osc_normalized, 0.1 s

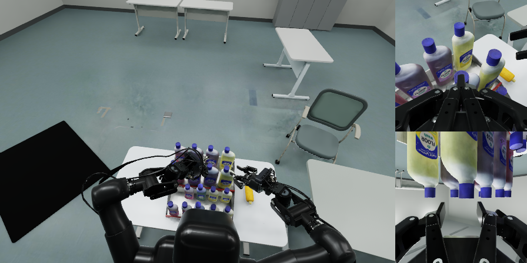R 444 -171 363, 63 70 -35, -74 67 0, 53. L 444 -12 393, 61 -52 -60, -65 -76 -1, 0. Camera -42 8 1223, 65 4 -76, 9 -100 3

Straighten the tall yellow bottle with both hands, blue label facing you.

[-0.019, -0.029, 0.015, -0.012, 0.010, -0.030, -0.25, -0.018, 0.084, 0.012, 0.004, 0.010, -0.016, 0.08]
